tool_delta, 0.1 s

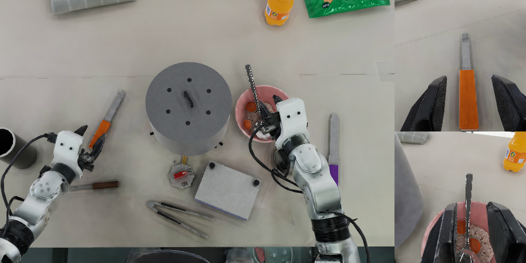R 147 799 304, -33 32 89, 94 -1 35, 26. L -226 869 259, 37 40 84, 91 1 -41, 39. Camera 923, 0 96 29, 100 0 0

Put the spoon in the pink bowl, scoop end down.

R501502491499500501501 L500500500500500500501
